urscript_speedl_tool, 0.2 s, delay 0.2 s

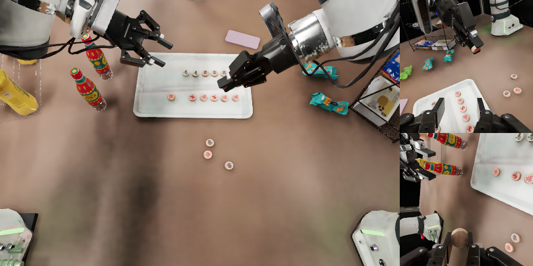R 75 471 343, -80 58 -17, 55 82 19, 24. L -82 466 431, 85 49 -18, -32 23 -92, 49. Camera 700, 2 91 41, 100 -2 0

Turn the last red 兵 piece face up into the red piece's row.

speedl(in_tool([0.090, -0.082, -0.001, 0.60, 0.17, 0.41]), a=5) # right
rq_move(255) # right
speedl(in_tool([0.083, -0.015, -0.008, 0.19, 0.47, -0.51]), a=5) # left
rq_move(112) # left
